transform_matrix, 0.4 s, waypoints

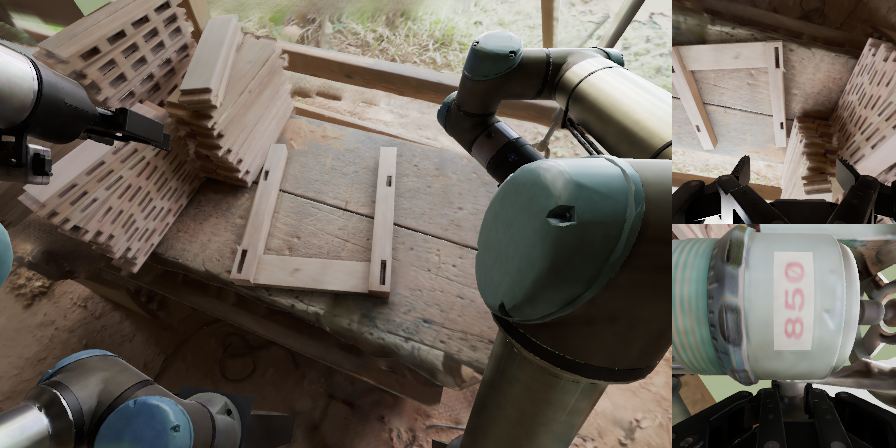R 364 -309 320, -81 -59 -1, 49 -69 53, 24. L 381 359 437, 49 -1 -87, 2 100 -1, 87. Camera 78 -7 763, 50 14 -86, 15 -99 -7
right matrix: 0.317 0.495 -0.809 0.364 -0.427 -0.688 -0.587 -0.309 -0.847 0.531 -0.006 0.320; gripper: 0.024
left matrix: -0.874 0.021 0.485 0.381 0.016 1.000 -0.015 0.359 -0.485 -0.005 -0.874 0.437; gripper: 0.087

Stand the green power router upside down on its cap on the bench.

right matrix: 0.385 0.445 -0.809 0.364 -0.524 -0.616 -0.588 -0.309 -0.760 0.650 -0.004 0.324; gripper: 0.000
